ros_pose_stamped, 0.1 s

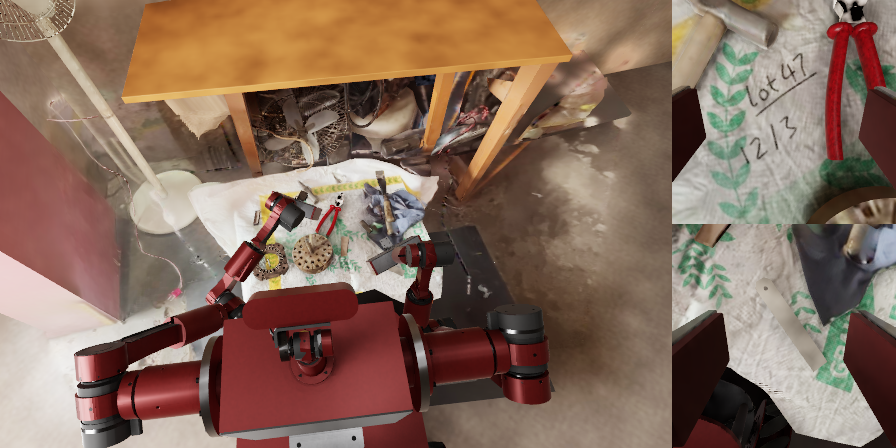R 380 -229 165, 45 5 -89, 36 -93 13, 53. L 624 13 108, 44 -27 -85, -52 -86 0, 69. Camera -138 -39 1256, 51 -3 -86, -11 -99 -3
right_pose: {position: {x: 0.3797, y: -0.2293, z: 0.1651}, orientation: {x: 0.953, y: 0.192, z: 0.235, w: 0.018}}
right_gripper: {position: 0.0526}
left_pose: {position: {x: 0.6238, y: 0.0132, z: 0.1080}, orientation: {x: 0.927, y: -0.258, z: 0.260, w: 0.073}}
left_gripper: {position: 0.0688}

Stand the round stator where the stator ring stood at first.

right_pose: {position: {x: 0.3799, y: -0.2292, z: 0.1654}, orientation: {x: 0.952, y: 0.192, z: 0.236, w: 0.019}}
right_gripper: {position: 0.0516}
left_pose: {position: {x: 0.6210, y: 0.0684, z: 0.1224}, orientation: {x: 0.930, y: -0.256, z: 0.255, w: 0.071}}
left_gripper: {position: 0.0687}
